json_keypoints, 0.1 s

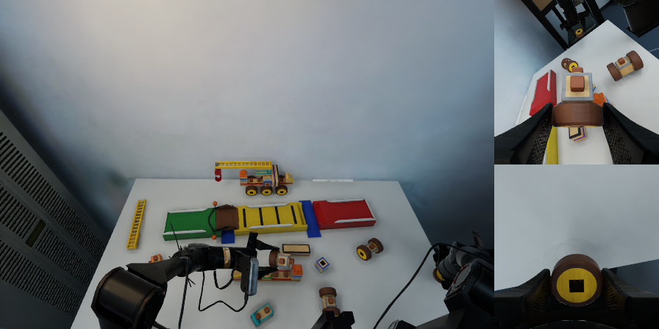R 198 -525 56, 15 -32 -94, 98 -8 18, 51. L 200 16 160, 13 -94 -32, -80 9 -59, 51. Camera -112 80 872, 70 2 -72, 1 -100 -1
{"right": {"points": [180.3, -486.9, 168.0, 163.1, -522.4, 49.2, 232.7, -528.4, 62.2]}, "left": {"points": [184.2, 128.0, 198.9, 171.9, 18.8, 139.1, 228.9, 12.5, 180.8]}}

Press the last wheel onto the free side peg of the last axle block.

{"right": {"points": [201.8, -470.1, 181.4, 226.3, -525.1, 76.5, 254.2, -516.1, 82.6]}, "left": {"points": [185.8, 128.4, 198.4, 191.1, 17.7, 150.0, 216.0, 15.3, 167.9]}}
